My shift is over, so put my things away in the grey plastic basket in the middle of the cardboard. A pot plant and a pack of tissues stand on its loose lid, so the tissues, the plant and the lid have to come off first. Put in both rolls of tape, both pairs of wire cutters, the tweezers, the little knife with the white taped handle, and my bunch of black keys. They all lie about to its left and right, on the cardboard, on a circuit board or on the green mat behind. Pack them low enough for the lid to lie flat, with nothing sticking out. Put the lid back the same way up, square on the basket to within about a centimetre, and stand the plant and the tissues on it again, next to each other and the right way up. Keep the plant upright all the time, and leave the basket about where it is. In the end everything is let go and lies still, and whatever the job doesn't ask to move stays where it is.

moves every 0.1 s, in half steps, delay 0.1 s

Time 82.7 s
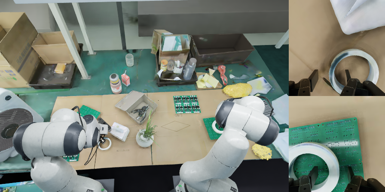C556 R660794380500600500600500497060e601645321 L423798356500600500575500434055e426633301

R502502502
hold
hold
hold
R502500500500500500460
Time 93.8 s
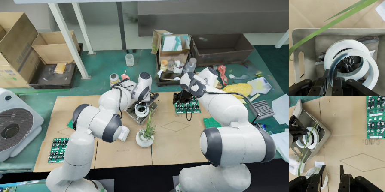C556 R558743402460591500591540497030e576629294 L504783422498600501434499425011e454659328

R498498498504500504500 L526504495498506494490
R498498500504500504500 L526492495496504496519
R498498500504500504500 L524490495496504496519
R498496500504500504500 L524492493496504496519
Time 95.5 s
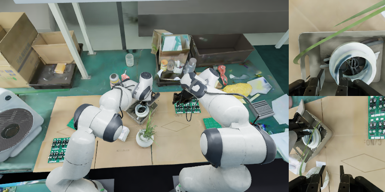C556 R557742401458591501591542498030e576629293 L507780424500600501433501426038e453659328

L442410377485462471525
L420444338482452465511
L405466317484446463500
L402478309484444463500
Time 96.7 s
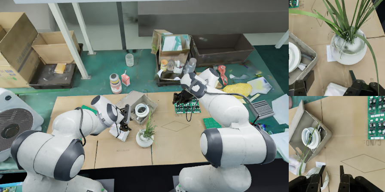C556 R557743402458591501591542498030e576629293 L481766370549587496493499400070e430629287

L478526465502492498500
L485518475502494498500
L489510481
L491504487
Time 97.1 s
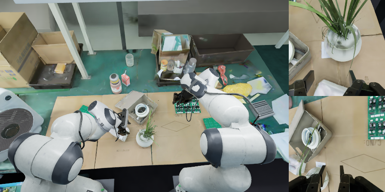C556 R557743402458591501591542498030e576629293 L478769365550587497495499400070e429628285

L493502490
L493502490
L493502490
L493502490
L493502490
L493502490
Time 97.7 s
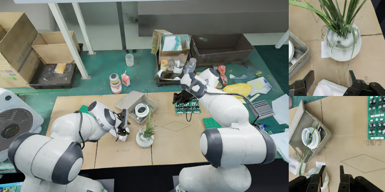C556 R557743402458591501591542498030e576629293 L478770365550586497496499400070e429628285

L494498492
L498494494
L500492498
L500492498
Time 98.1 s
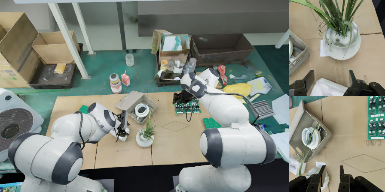C556 R557743402458591501591542498030e576629293 L478771364550587498497499400070e429628285

L500492498
L500492498
L500492498
L500492498
L498492498
L498492498
L498494498
L500496498
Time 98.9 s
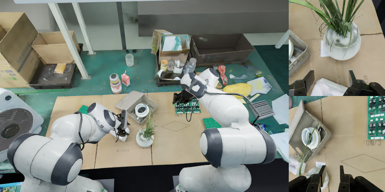C556 R557743402458591501591542497030e576629293 L477770364550587498497500400070e429628285

hold
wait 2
R478508507502508504500
R455518514503514510500
R419536522507524516500
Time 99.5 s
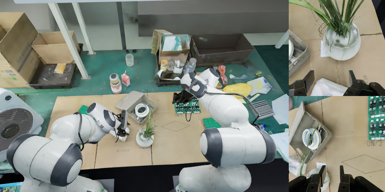C556 R556743403456590503590544496030e576629294 L478770364550587498497500400070e429628284

R389554524507530520500
R366566527509536524500
R356574529511538525500
R354576530511538525500
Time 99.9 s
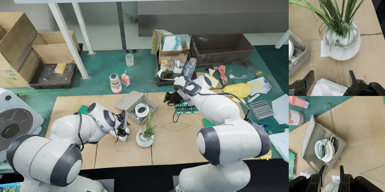C556 R539749408446583516581556482030e574630298 L477770364550587498497500400070e429628284

R356576533511538525500
R356574537511540527500
R362570541513538525500
R402550537509526516500
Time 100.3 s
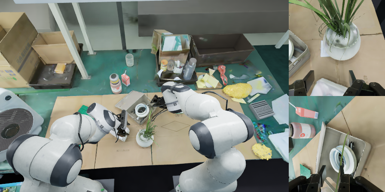C556 R517760412440572534565569469030e569633307 L477770364550587498497500400070e429628284

R404548543509526516500
R434532541507518512500
R418538544511522515500
R436530533508516508500
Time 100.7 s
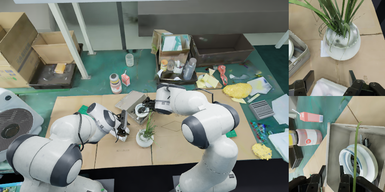C556 R502767417438564546552577462030e564639318 L477770364550587498497500400070e429628284

R426538536508516508500
R420544542508516506500
R429542546508510504500
R442542545506502500500
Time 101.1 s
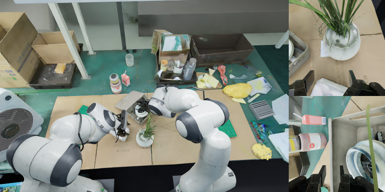C556 R492772421439559554542581459030e560645325 L477770364550587498497500400070e429628284

R458534542
R472524541
R482514529504500496500
R489504519504500496500
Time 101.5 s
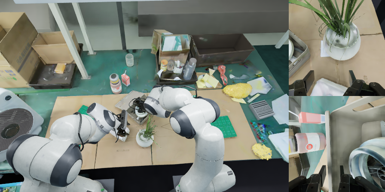C556 R485778426439558555540582459030e556650331 L477770364550587498497500400070e429628284

R493500510504498494500
R498496506504498494500
R498496504504498494500
R498496502504498494500
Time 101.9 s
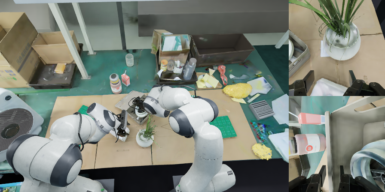C556 R484778427439557555540582459030e555652332 L477770364550587498497500400070e429628284

R498498502504498494500
R498498502504498494500
R498496502504496494500
R498496502504496494500
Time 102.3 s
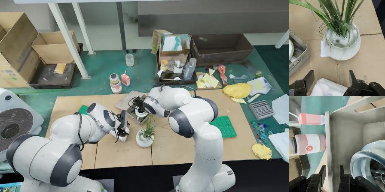C556 R484778427439557555540582459030e555652332 L477770364550587498497500400070e429628284

R498496502504496494500
R498496502504496494500
R498496502504496494500
R498496502504496494500
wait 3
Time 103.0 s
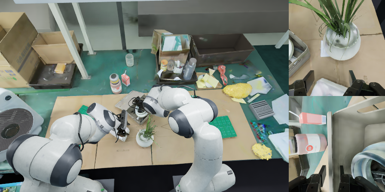C556 R484778427440557555542582461030e555652332 L477770364550586498497500400070e429628284

hold
hold
hold
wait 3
R500498498500500500471
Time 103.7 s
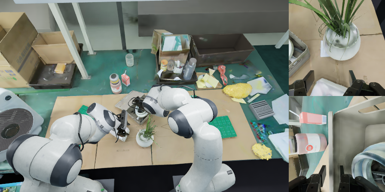C556 R484778428440558555543582461030e554652332 L478770364550586498497500400070e429628284

R500498498500500500471
R500498498500500500472
R500498498500500500488
R502504496498500500494
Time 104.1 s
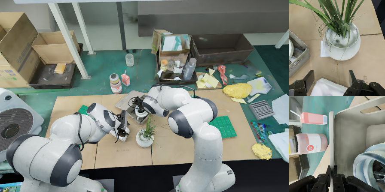C556 R484777428440558556543582461007e554652332 L478770364550586498497500400070e429628284

R502502496498500500494
R502502496498500500494
R502502496
R502502496
R500502496
R500502496
R506480492500500502494
R513456487502500504494
R538436466515500519494
R563420447526500531494
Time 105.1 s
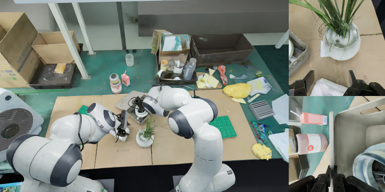C556 R484776427440557556543582462007e555651330 L478770364550586498497500400070e429628284

R590428425534500540494
R615444410536502540494
R619464400534504536494
R615478400530504534494
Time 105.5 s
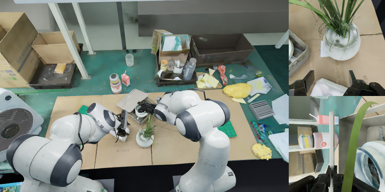C556 R495770418430538561528593475007e562644325 L478770364550586498497500400070e429628284

R605486401528504532494
R599488403528500530494
R584500416527500527494
R572514432523500525494
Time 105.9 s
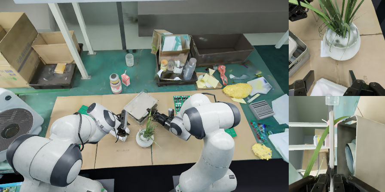C556 R512770404427519566514598487007e569644326 L478770364550586498497500400070e429628284

R538532462517500519494
R509542488511500515494
R490540505508498508494
R481532513508496506494
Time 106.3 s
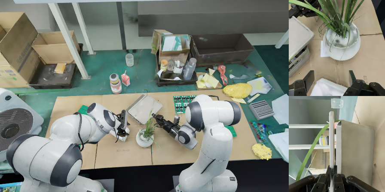C556 R519775397427509568507600493007e574650334 L478770364550586498497500400070e429628284

R483514513508496506494
R485506509506496504494
R490504503
R492502500
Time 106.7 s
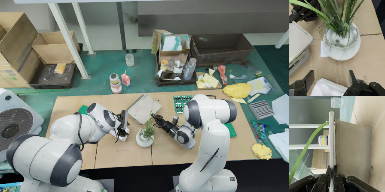C556 R518777399427507568504600495007e574655338 L478770364550586498497500400070e429628284

R492502498
R492502498
R492502498
R492502498
R492502498
R494502498
R496502500
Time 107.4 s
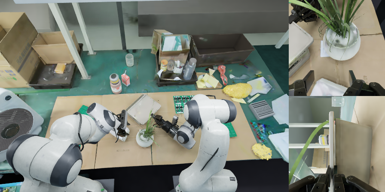C556 R517777399426506567504600496007e574655339 L478770364550586498497500400070e429628284

hold
hold
hold
R504498500
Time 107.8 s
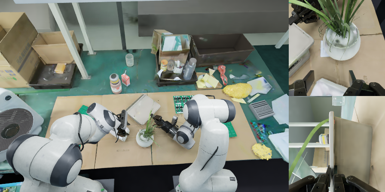C556 R517778399426505567504600497007e574656340 L478770364550586498497500400070e429628284

R504498500
R504498500
R504498500
R504498500
R504498500
R504498500500502500526
R502498500500502500526
R502498500498502500526
R502498500498502500513
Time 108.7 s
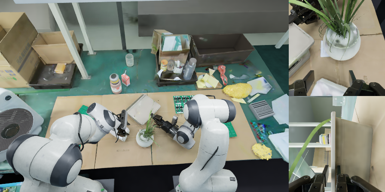C556 R517778399426505567504600497025e574656340 L478770364550586498497500400070e429628284

hold
hold
hold
hold
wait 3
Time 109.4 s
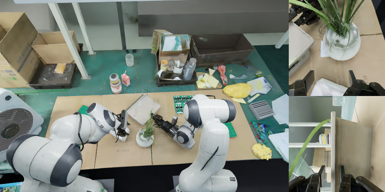C556 R517778399426505567504600497032e574656340 L478770364550586498497500400070e429628284

hold
R515496487
R529496475
R538496468
R542490466
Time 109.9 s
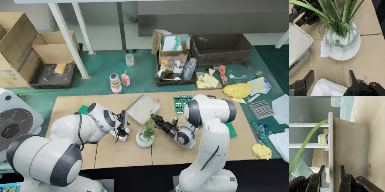C556 R518779397427506568504600495032e575656340 L478770364550586498497500400070e429628284

R529484473
R519482483506496500500
R507480488506496500468
R500480492506496500468
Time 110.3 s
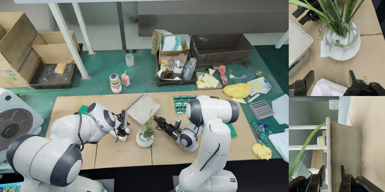C556 R523780394428508569504600494031e577656339 L478770364550586498497500400070e429628284

R498480492506496502470
R498482492506496502486
R498482492506496502500
R500484492506496500500
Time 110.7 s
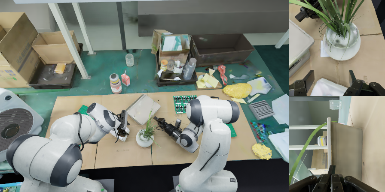C556 R523780394428507569504600494000e577656339 L478770364550586498497500400070e429628284

R500484492506496500500
R500484492506496500500
R500484492504496500500
R500484492504496500500
R500486492
R486486507
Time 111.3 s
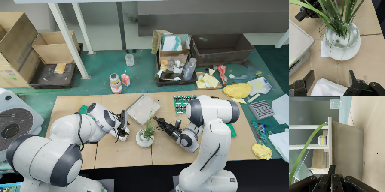C556 R523779394427507568504600495000e577656339 L478770364550586498497500400070e429628284

R471488521
R460490530
R454494538
R456500542
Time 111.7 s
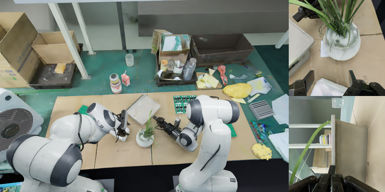C556 R520777395427505568504600496000e577655339 L478770364550586498497500400070e429628284

R458504542
R468506532
R479506525
R487508517
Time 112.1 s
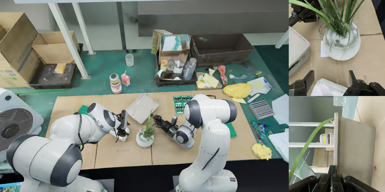C556 R516777399426505567505600498000e575655339 L478770364550586498497500400070e429628284

R491508516
R508498496500498498500 L498492500
R525488477502492494500 L496482500
R530484456517474477540 L496472496
R531480438532456460540 L496462494
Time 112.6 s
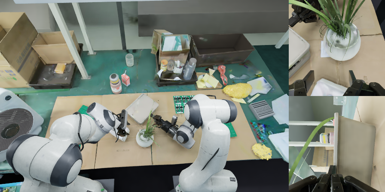C556 R516777398424505565506600499001e575655338 L478769364551586498497500400070e429628284

R525482435543446448540 L503482486502498502500
R515484441549440442540 L509506480502496502500
R503488442551438443540 L514534471502494502500
R497492444551436441530 L522556465502492502500
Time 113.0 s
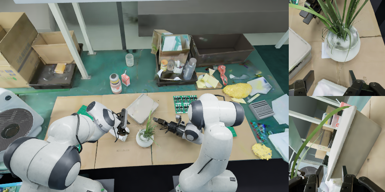C556 R522775387412514545527593524046e577649333 L478767364551586498498499400070e428628282

R495496446551434441518 L526574467502494504500
R497498448551434441506 L524586469502494504500
R501496450551434441500 L521588473502494504500
R503496450551434441500 L519588477504496506500
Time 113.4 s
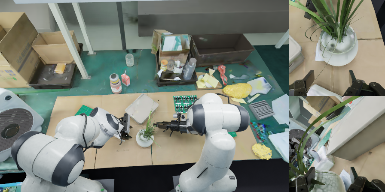C556 R522776378408533521539572557070e575642323 L482775359552585499502498400070e431629286

R505494450551434441500 L517580483504496506500
R507492446551436443500 L517572489504496506500
R505492440551436443500 L512564495504498506500
R505492438551436443500 L508560498504498506500
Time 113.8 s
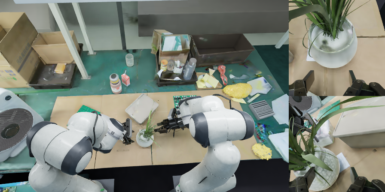C556 R524777371418558502533543584070e572635311 L485785356552585501504498400070e435632295

R503500438551436445500 L504552502504500506500
R501508440551436447500 L502548502504500506500
R497538448542446456500 L500540500504500506500
R494564458534456464500 L498534498504500506500
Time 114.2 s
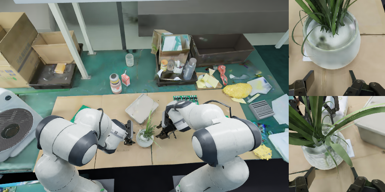C556 R525779362439579497511512599070e570630299 L487791356552585501504498400070e438634301

R491584474519472479500 L498530498504500506500
R486596491509486490500 L496526496504500506500
R488590503502494496500 L496526496504500506500
R487580515 L496526496504498506500
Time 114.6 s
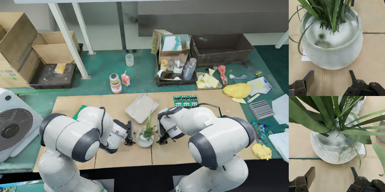C556 R525787356449586499497500600070e566631300 L487793357552585501504499400070e439636305

R483564521 L496528496504498506500
R479552523 L496528496502500508500
R479534521 L496524494502500508500
R481522519 L494520494502500508500
